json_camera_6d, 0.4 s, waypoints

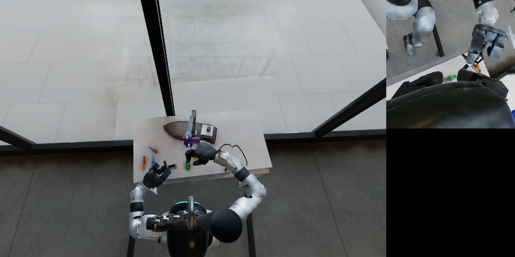R -6 153 900, -58 64 50, -81 -49 -32, 21, tips -29 71 131, -24 94 129, -57 44 58. L -132 200 971, 57 -37 73, 69 -25 -68, 18, tips 22 65 120, 22 86 124, 50 34 46. Camera 1100, 1 -42 -91
{"right": {"position": [-0.006, 0.153, 0.900], "rotation": [-0.037, 0.597, -0.802, -0.812, -0.485, -0.324], "gripper": 0.021, "thumb": [-0.029, 0.071, 0.131], "index": [-0.024, 0.094, 0.129], "middle": [-0.057, 0.044, 0.058]}, "left": {"position": [-0.132, 0.200, 0.971], "rotation": [-0.437, -0.893, -0.113, 0.693, -0.253, -0.675], "gripper": 0.018, "thumb": [0.022, 0.065, 0.120], "index": [0.022, 0.086, 0.124], "middle": [0.050, 0.034, 0.046]}}

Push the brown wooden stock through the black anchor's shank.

{"right": {"position": [-0.006, 0.153, 0.900], "rotation": [-0.036, 0.597, -0.801, -0.812, -0.485, -0.325], "gripper": 0.027, "thumb": [-0.029, 0.072, 0.131], "index": [-0.024, 0.093, 0.128], "middle": [-0.057, 0.044, 0.058]}, "left": {"position": [-0.136, 0.187, 0.994], "rotation": [-0.368, -0.868, -0.334, 0.874, -0.199, -0.444], "gripper": 0.000, "thumb": [0.022, 0.065, 0.120], "index": [0.022, 0.087, 0.124], "middle": [0.050, 0.034, 0.046]}}
